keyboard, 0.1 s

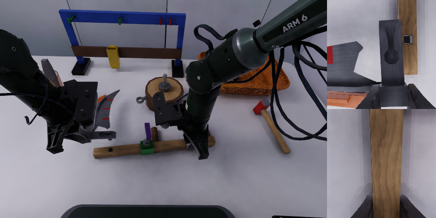R 84 420 247, 0 100 -3, -14 3 99, 20. L -176 365 233, 28 96 1, 15 -4 -99, 24. Camera 439, 2 76 65, 100 -3 0

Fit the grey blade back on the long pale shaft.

R> a1 r1 x20 L> x24
